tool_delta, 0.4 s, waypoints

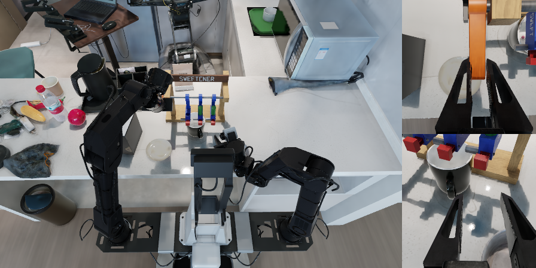R 86 753 483, -33 31 89, 94 0 35, 34. L -144 665 557, 1 84 54, 100 -1 -1, 14. Camera 904, 1 84 55, 100 -1 0

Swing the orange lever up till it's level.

R500500500500500500501 L506476498501502499496
